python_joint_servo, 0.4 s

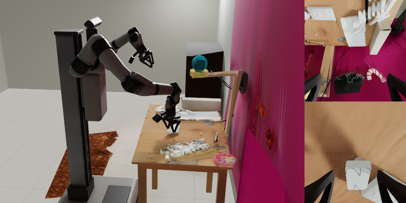R joints -48 18 -63 -78 -90 -68 -36, 415 -24 32, 5 4 -100, -58 81 0, 59. L joints 50 77 111 -141 20 -68 -89, 280 246 338, 56 -2 -83, 2 100 -2, 89. Camera 459 -1760 829, -8 94 -34, 100 9 0
right.servo_j([-0.840, 0.309, -1.107, -1.363, -1.576, -1.184, -0.627])
right.gripper.move(0.059)
left.servo_j([0.865, 1.347, 1.934, -2.458, 0.342, -1.180, -1.547])
left.gripper.move(0.089)

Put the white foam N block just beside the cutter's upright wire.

right.servo_j([-0.826, 0.303, -1.104, -1.352, -1.599, -1.166, -0.618])
right.gripper.move(0.061)
